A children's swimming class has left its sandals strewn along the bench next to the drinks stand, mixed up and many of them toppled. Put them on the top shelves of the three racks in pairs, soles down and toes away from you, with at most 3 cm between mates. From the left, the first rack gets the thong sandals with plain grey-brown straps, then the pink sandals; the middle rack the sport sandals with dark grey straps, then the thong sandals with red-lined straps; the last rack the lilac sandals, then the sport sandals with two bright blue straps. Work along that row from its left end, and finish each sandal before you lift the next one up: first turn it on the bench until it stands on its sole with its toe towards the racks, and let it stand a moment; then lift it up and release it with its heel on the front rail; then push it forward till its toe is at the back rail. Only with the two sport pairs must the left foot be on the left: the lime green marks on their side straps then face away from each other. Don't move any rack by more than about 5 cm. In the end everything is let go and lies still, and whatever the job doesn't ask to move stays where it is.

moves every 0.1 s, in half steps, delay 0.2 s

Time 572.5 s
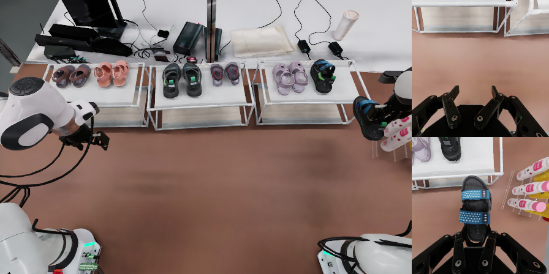C562 R662673359502600500600498496054e634583247 L396690338501600500600499500083e335590239

R515522653491490505490
R501550669491490505490
R491566678493490506490
R479570684495490506490
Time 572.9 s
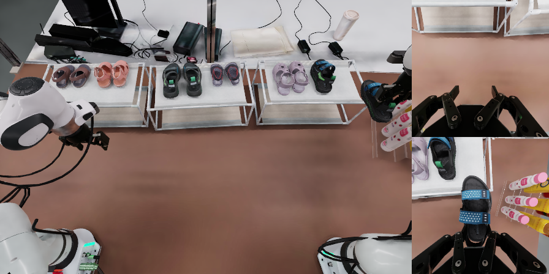C562 R669673377503600498600497496054e638586265 L396690338501600500600499500083e335590239

R474560670497492507490
R470548655499494508490
R469526618498496510490
R467508584498498510490
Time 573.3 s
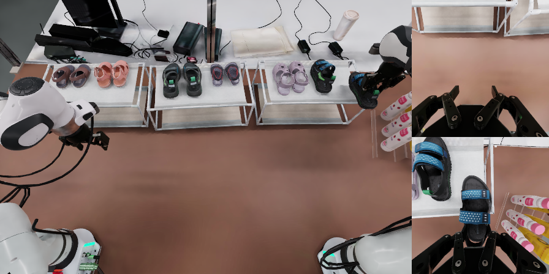C562 R670686401504600496600496499054e642596288 L396690338501600500600499500083e335590239

R465490550500498511490
R462480527500498511490
R460476511500498511490
R459476504500498511490
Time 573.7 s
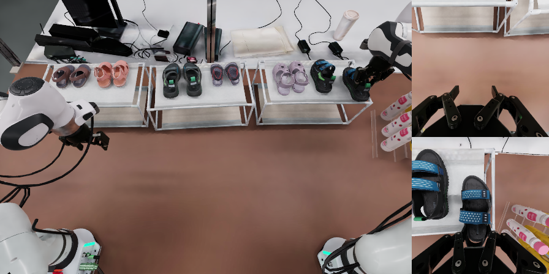C562 R671690411505600495600495499054e643604299 L396690338501600500600499500083e335590239

R459480504500498511490
R458482501500498511490
R462486501500498511490e505498498
R476490500500498509490e508498497
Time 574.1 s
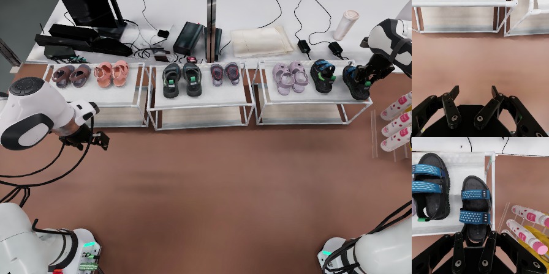C562 R669688411503600495600497499054e643605300 L396690338501600500600499500083e335590239

R489494500
hold
R508500497
R505500498
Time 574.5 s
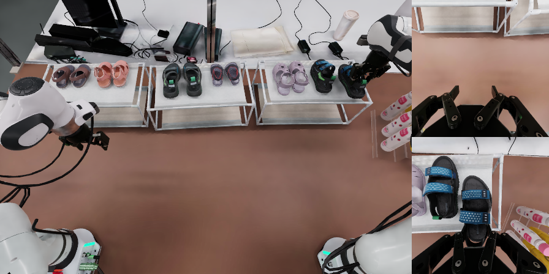C562 R666687412500600495600500500055e643605300 L396690338501600500600499500083e335590239

hold
hold
hold
hold
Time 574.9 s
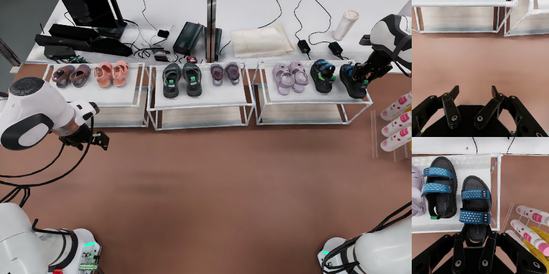C562 R666687411499600495600501500054e644605300 L396690338501600500600499500083e335590239

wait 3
R499504497
R495508498
R487516499
R479526497
R481532498
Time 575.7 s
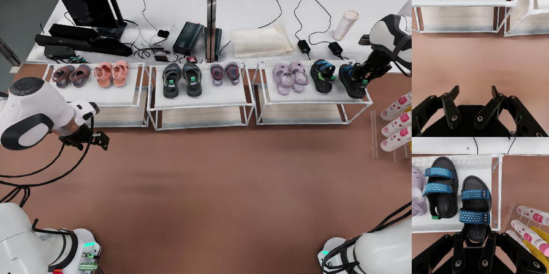C562 R666687411499600495600501500054e644605300 L396690338501600500600499500083e335590239

R484536502
R491532505
R495526506
R497520507
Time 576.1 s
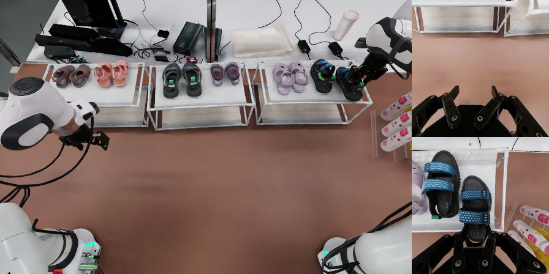C562 R663690410498600494600502501054e644605300 L396690338501600500600499500083e335590239

R496514509
R496512509504502495532
R496510509504502495532
R496510509504502495532
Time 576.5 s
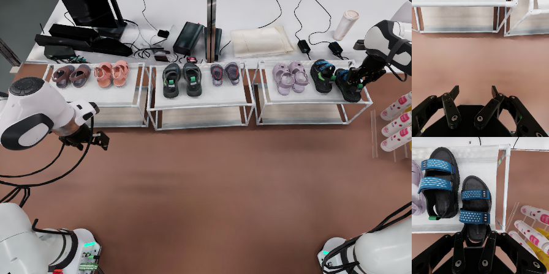C562 R663691410498600494600502501054e644605300 L396690338501600500600499500083e335590239

R498508505502502496523
R502508501500502496510
R505506498
R508504497
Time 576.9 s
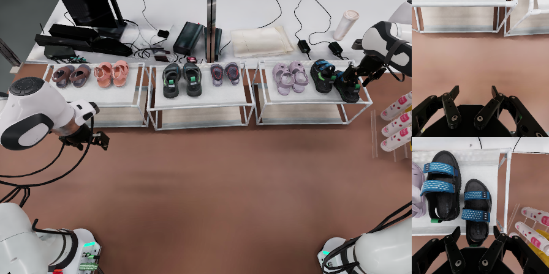C562 R662692412499600495600501501085e643605300 L396690338501600500600499500083e335590239

R508502497
R507500499
R505498498
R504498500
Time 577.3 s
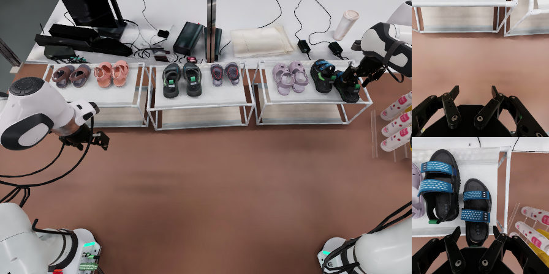C562 R662693411499600495600501500085e643605300 L396690338501600500600499500083e335590239

hold
R502498486504498500500
R501496472511498500500
R501494435522498501500
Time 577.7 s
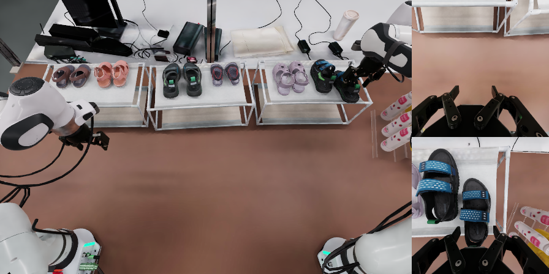C562 R663693412500600496600500500085e643603298 L396690338501600500600499500083e335590239

R500490397530498502500
R496484376534498502500
R491482363535496505500
R486484389534496507495
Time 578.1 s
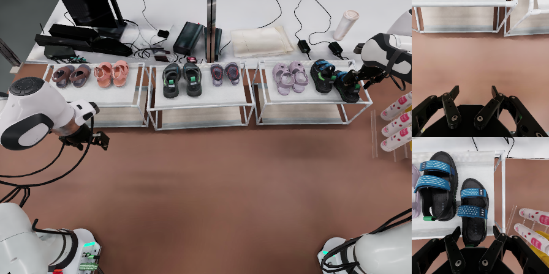C562 R664693407503600509600497499085e641596288 L396690338501600500600499500083e335590239

R483488420533496508495
R486494452527496508482
R490500474524496506487
R492502488517496506471
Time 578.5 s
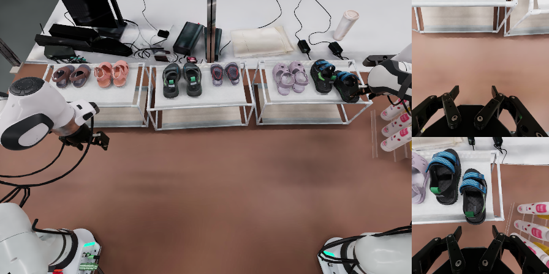C562 R663692394503597525600497499080e638587271 L396690338501600500600499500083e335590239

R494502493515496507483
R495498496512496508467
R495496496511496505482
R497494497511496505467
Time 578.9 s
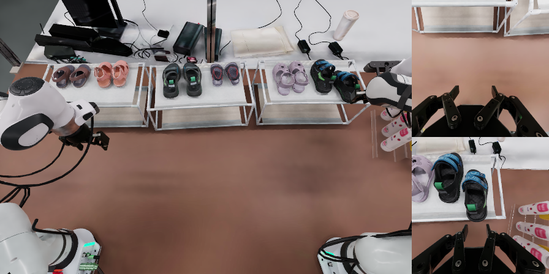C562 R663694393502595532600498500050e638586267 L396690338501600500600499500083e335590239

R495492496511498505482
R495492498511498505470
R495492502511496505485
R494492519509496504484
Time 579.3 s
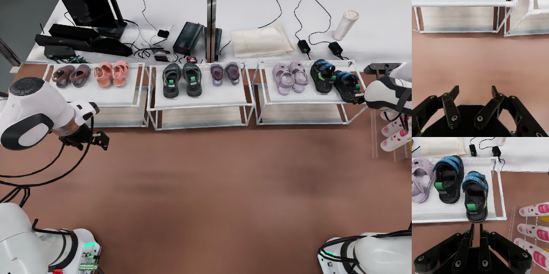C562 R663694394502593536600498499016e638585266 L396690338501600500600499500083e335590239

R494492539506496505500
R492498562506496505500
R492506586504496506500
R493518609504498506500
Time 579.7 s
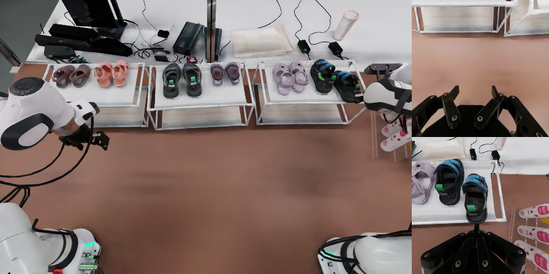C562 R663694395503592539600497500000e638586268 L396690338501600500600499500083e335590239

R494528620501498507500
R494528607501498507500
R494522592499500506500
R493512574499500506500
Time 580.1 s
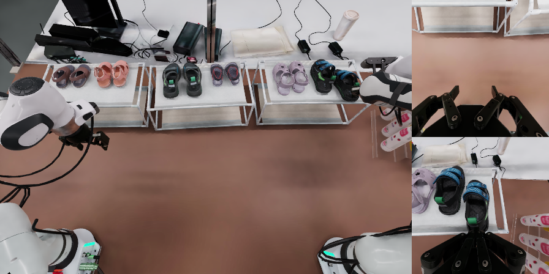C562 R663696407502591540600497501000e639589275 L396690338501600500600499500083e335590239

R495502561499500506500
R494498548499502506500
R494496539499502506500
R493498530499502506500
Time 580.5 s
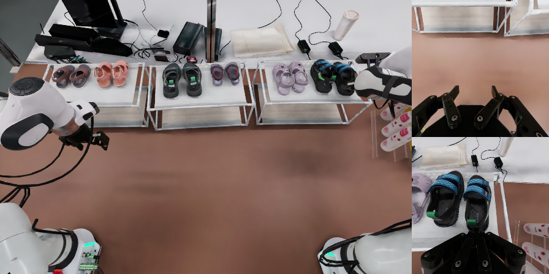C562 R663697414502591541600497502000e640592282 L396690338501600500600499500083e335590239

R494500524498502505500
R495500522498502505500
R494500519498502505500
R495502520498502505500
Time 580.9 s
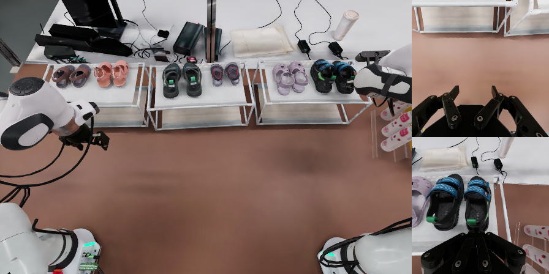C562 R663697415502591541600497501000e640592283 L396690338501600500600499500083e335590239

R494502517498500505500
R496502518
R496502514
R496502509
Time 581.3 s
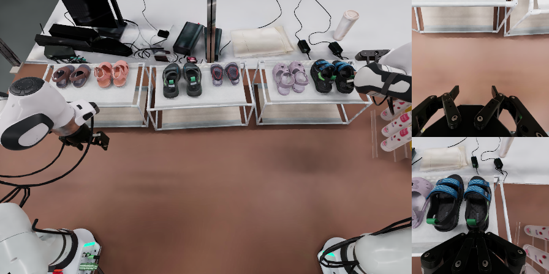C562 R662697417501592540600498501000e640593284 L396690338501600500600499500083e335590239

hold
hold
R502498496
R502498495
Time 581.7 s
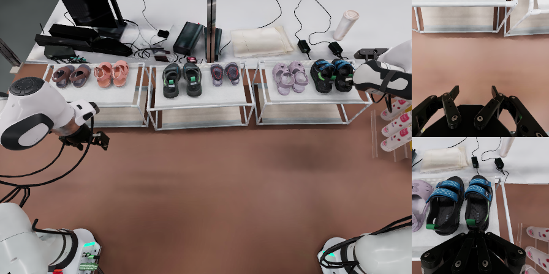C562 R662698418500592540600500500000e641594286 L396690338501600500600499500083e335590239

R502498495
R502498495
R502498495
R502498495
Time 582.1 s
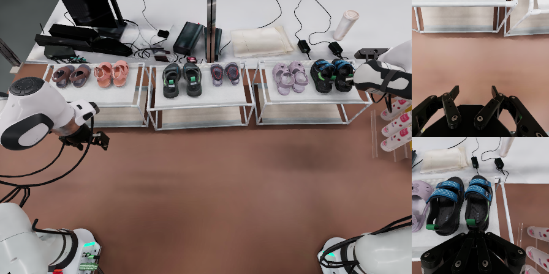C562 R662698418500591540600500500000e641594286 L396690338501600500600499500083e335590239

R500498496
R500498496
R500498496
R500498496
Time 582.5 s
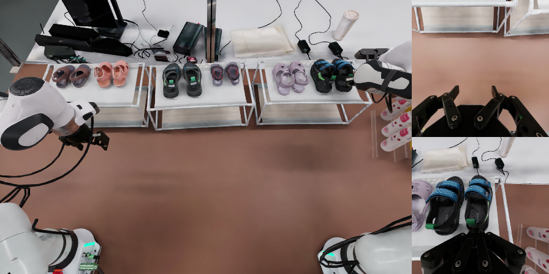C562 R662698418500591540600500501000e641594286 L396690338501600500600499500083e335590239

R500498496
R500498496
R500498496
R500498496
R499498493
R499496488
R499490478500502500514
R500486465500502500506
R499466445500500500508
R500450426
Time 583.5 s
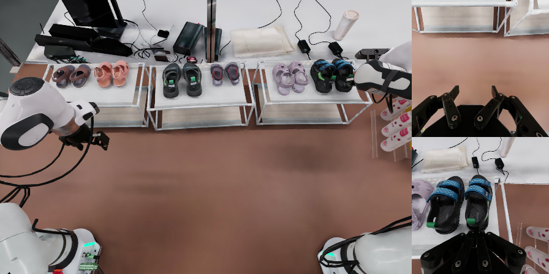C562 R662697417500591540600500501013e641593283 L396690338501600500600499500083e335590239

R499440425500500500517
R498436431500500500514
R497446453500500500534
R497458472500500500521
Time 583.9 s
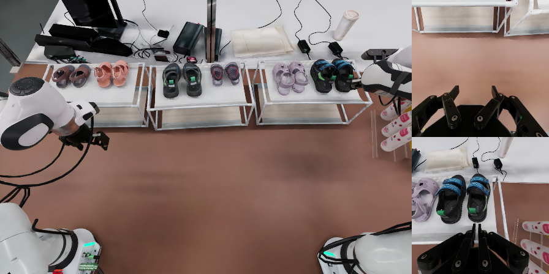C562 R662689408499591541600500501023e639589275 L396690338501600500600499500083e335590239

R499468487500500500540
R502472496498502499527
R503476499498502499537
R505474502498502499525
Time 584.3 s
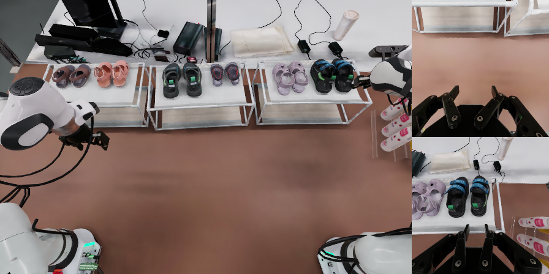C562 R661682405499591541600500502056e638586269 L396690338501600500600499500083e335590239

R506478505500502500520
R507482508501502498507
R507488508501502498505
R507494508
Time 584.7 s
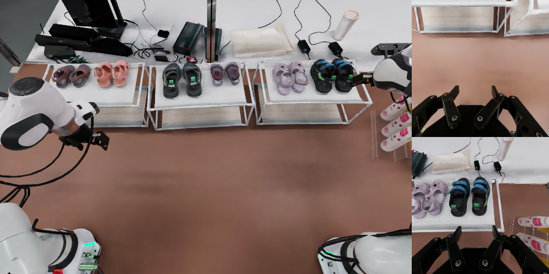C562 R661679404499591541600501502085e638586267 L396690338501600500600499500083e335590239

R507496508
R507496508
R507496508
R506496507
R506498505
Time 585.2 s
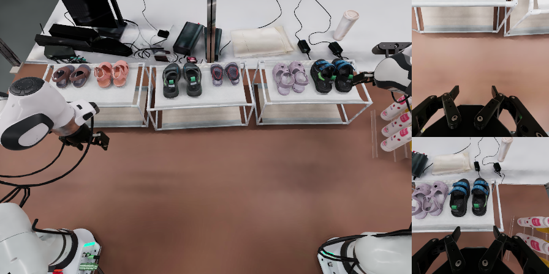C562 R661678404499591541600500502086e638586267 L396690338501600500600499500083e335590239

R506502505
R505504504
R503504503
R501506503
